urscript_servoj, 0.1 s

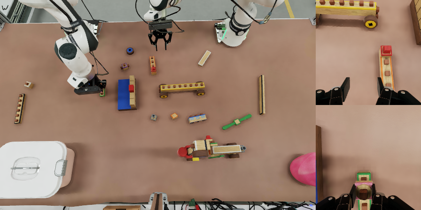R joints -5 8 28 -147 -9 156 26, 406 -339 62, 0 -1 -100, 12 -99 1, 31. L joints -31 23 -55 -130 62 121 -135, 155 31 116, 50 6 -86, 11 -99 -1, 53. Camera 830 28 933, -35 -2 -94, 0 100 -2
servoj([-0.0864, 0.1449, 0.4916, -2.5731, -0.1658, 2.7153, 0.4473]) # right
rq_move(167) # right
servoj([-0.5421, 0.4042, -0.9616, -2.2633, 1.0902, 2.1085, -2.3569]) # left
rq_move(106) # left

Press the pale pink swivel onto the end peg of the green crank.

servoj([-0.0885, 0.1578, 0.4927, -2.5600, -0.1675, 2.7128, 0.4469]) # right
rq_move(254) # right
rq_move(107) # left
